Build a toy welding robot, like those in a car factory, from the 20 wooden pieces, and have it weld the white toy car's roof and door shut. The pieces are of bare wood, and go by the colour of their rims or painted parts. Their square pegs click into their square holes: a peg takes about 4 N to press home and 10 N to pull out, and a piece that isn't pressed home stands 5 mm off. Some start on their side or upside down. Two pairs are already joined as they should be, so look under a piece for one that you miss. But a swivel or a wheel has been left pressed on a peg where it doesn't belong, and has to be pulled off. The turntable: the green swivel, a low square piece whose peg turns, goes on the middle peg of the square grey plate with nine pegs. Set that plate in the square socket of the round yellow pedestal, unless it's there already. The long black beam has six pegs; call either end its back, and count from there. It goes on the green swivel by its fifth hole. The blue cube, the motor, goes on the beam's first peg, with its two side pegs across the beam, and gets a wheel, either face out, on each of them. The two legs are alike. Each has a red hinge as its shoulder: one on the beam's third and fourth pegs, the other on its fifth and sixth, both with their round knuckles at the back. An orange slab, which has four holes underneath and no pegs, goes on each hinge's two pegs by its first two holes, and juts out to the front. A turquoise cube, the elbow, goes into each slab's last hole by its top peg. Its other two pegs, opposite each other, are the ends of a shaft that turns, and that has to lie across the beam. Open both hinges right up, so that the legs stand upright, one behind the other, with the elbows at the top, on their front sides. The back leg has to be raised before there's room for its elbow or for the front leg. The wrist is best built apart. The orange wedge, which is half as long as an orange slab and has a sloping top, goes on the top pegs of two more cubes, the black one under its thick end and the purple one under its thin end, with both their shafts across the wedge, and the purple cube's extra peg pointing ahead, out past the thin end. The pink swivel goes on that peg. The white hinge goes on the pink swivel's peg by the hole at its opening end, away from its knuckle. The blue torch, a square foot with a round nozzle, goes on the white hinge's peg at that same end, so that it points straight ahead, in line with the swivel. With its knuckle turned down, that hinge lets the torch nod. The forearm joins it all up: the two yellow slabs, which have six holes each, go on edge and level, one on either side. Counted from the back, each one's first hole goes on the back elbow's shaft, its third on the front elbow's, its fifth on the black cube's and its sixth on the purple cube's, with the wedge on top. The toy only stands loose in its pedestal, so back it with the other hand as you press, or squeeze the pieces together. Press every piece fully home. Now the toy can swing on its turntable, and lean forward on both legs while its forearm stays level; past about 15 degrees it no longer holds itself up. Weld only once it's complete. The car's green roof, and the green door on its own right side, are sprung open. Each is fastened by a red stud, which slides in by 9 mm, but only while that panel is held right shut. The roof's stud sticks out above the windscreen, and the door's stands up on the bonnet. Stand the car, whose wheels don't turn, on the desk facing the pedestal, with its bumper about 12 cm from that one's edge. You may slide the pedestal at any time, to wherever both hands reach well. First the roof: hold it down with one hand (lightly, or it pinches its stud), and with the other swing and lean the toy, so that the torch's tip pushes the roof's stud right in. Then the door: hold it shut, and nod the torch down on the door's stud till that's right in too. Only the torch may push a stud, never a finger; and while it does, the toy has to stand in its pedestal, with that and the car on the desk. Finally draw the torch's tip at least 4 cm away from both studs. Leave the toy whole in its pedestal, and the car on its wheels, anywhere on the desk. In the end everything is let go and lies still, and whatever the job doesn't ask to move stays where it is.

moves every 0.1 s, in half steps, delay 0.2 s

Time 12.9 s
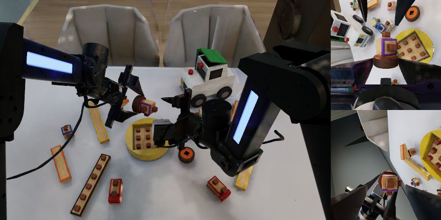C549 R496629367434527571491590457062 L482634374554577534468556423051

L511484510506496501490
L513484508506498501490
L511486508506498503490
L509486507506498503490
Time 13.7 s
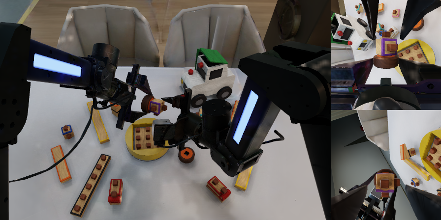C549 R496629367434527571491590457062 L487632373555576536473556422051

L497490510506500503490
L497490510506500503490
L497490510506500503490
L497492510506500503490
L497492508
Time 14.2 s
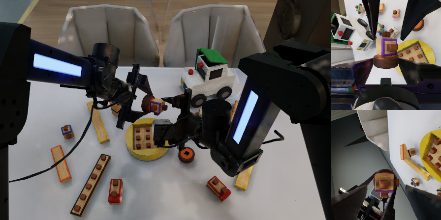C549 R496629367434527571491590457062 L487632373554576536473556422051

L499494506
L499496504
hold
hold
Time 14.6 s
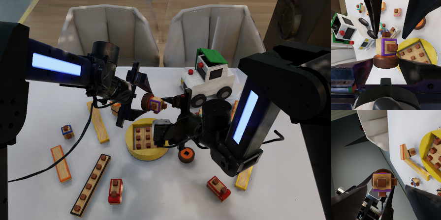C549 R496629367434527571491590457062 L487631374554576537473557423051

hold
R493500507500502500500
R488500513498504500500
R490500511
R493502509
R490502511
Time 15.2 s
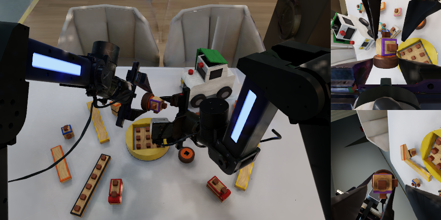C549 R494629368435527571490590457062 L487631374554576537472558423051

R488502513
R490502511
R493502509
R491504509
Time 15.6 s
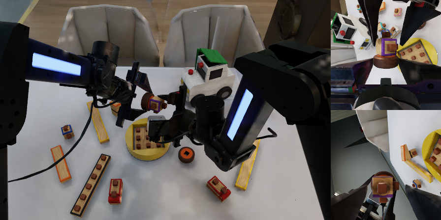C549 R493630370435527571490590457062 L487631374554576537472558423051

R493502507500500500460
R497500504500500500460
R498498502500500500460
R498498500500500500460
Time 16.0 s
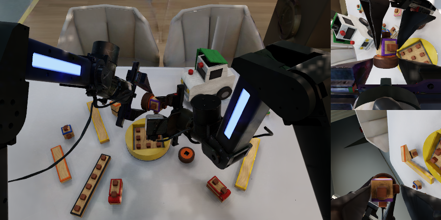C549 R492630371435528571490589456045 L487631374554576538473558423051

R500500500500500500460
R500500500500500500460
hold
hold
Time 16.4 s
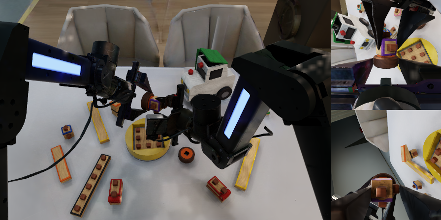C549 R492630371435528571490589456042 L487631374554576538473558423051

hold
hold
L500500500500500500521
L500500500500500500521
L500500498500500500518
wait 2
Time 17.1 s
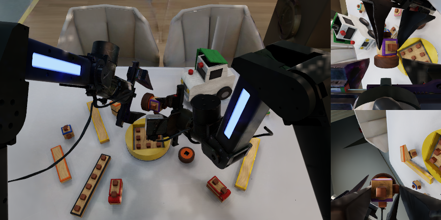C549 R492631371435528571490589456042 L487630374554576538473558423070

L500504498
R506494489 L491492491
R513492480498498502490 L482478485
R517488466491488505490 L473462478
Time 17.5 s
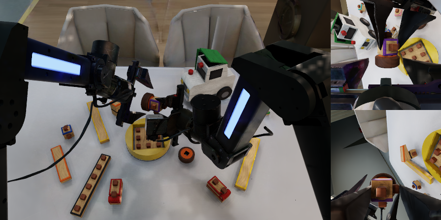C549 R492631371435528571491589456042 L487630374554575538473558423071

R518482458485480510490 L464458471
R513488449478476513490 L474470470504510501500
R508492443476474513490 L486486472510518501500
R506496440474474513490 L494498473518528504500
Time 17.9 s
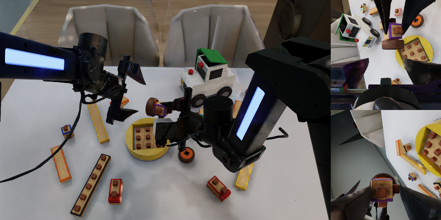C549 R495629364429531564491586449042 L482622371553575539472559424071

R504496440474474513490 L497494477526532505500
R504498440474474513490 L497492479529534506500
R502498438474472513490 L497492479531534506500
R500498437474472513490 L497494475531534506500
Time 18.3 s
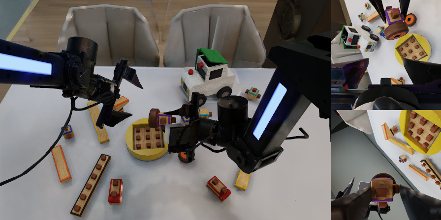C549 R497628355419533549493577437042 L480622366557573538461565434071

R501500436474472513490 L497494475531536506500
R501502436474474513490 L499496478533534506500
R501502436474474513490 L501496480533534506500
R501500436474474515490 L501496480533534506500
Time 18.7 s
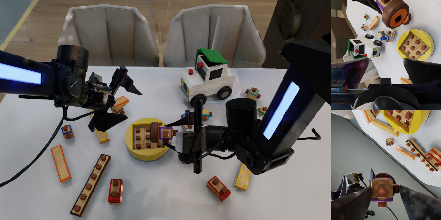C549 R498628343409532528499565424042 L479621361563567539446574460071

R503502434474472515490 L501494476533534506500
R503508434472472512490 L499496474535532507500
R503510436472474512490 L501496474535532507500
R503512444481480508490 L501496478536530505500
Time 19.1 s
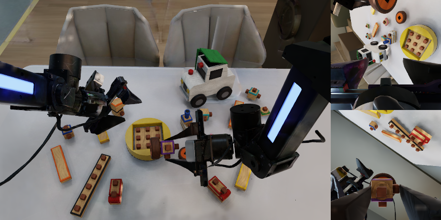C549 R498628332404526509507553415042 L478621357567563539437576487071

R504510454489488505490 L503496480538530505500
R502506472496494503490 L503496478538530505500
R500500486 L503496476537530507500
R499498494 L501496474537530507500
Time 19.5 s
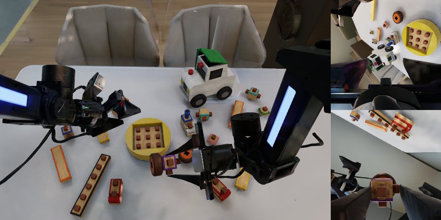C549 R498630324403523497513544411042 L478622352572558539433573514071

R499498492 L503496474538530505500
R501500492 L503496476538530505500
R501500492 L503496478540528505500
R501500494 L503496476540528505500
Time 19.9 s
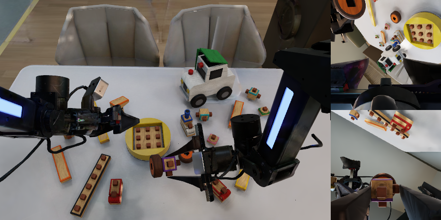C549 R498630323402522497513545412042 L477622348575553539434565538071

R501500496 L505496474540528505500
L505496474540528505500
L503496474540526505500
L503496474540526505500
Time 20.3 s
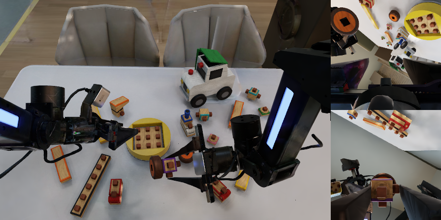C549 R498630322402521496514544411042 L477623344579548538440550562071

L505498474540526505500
L506498473540526503500
L506500471540524503500
L506500471540524503500
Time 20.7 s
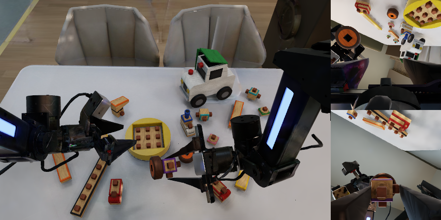C549 R498630322402521495514544411042 L477623339583542537450527582071

L506498473540524503500
L506500473540524503500
L506500473540522503500
L508500471540522503500
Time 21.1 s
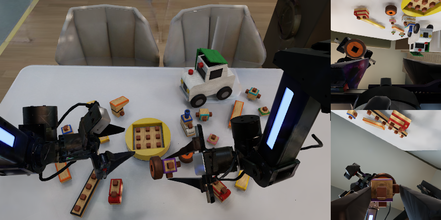C549 R498630322402521495514544411042 L477624335586537535461503592071

L508500471540522503500
L508500469540522503500
L506502469540520503500
L508500471540520503500
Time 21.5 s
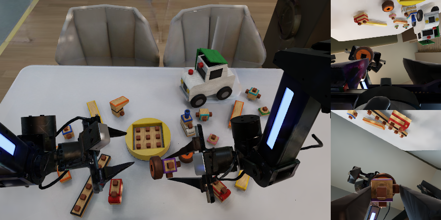C549 R498630322402521495514544411042 L478625331589532533473478594071

L508500473540520503500
L510500471540520501500
L510502469540520501500
L510502469540518501500
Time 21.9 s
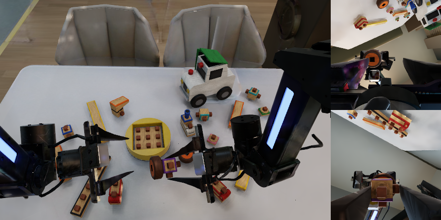C549 R498630322402521495514544411042 L479626327591527531485453587071

L512502469540518501500
L514502472540518501500
L513500476540518501500
L519500476532516500500
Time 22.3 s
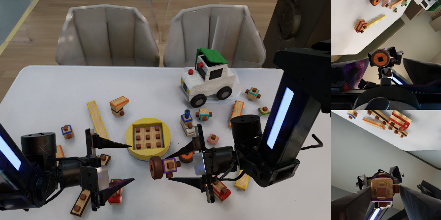C549 R498630322402521495514544411042 L480627323593523528495431572071

L523502477524512499500
L519500482514508498500
L515498490504504497500
L517500494
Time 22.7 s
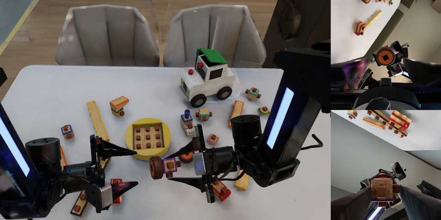C549 R498630322402521495514544411042 L482628321595519526501418557071

L517502494494502497500
L517504496494502497500
L517504496492500499500
L513502496494500499500
